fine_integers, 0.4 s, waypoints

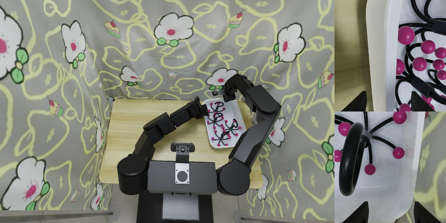R 556 -306 138, 8 -4 -100, 99 14 7, 44. L 455 -176 68, 3 -56 -83, 11 -82 56, 44. Camera -122 45 1209, 46 3 -89, 4 -100 -1
55568,-30627,13755,20040,23008,300,4420,45450,-17646,6817,25387,1588,-23,4361

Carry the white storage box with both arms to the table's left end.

55496,-30575,13713,20055,23028,324,4465,45234,-17884,6995,25410,1535,-121,4435
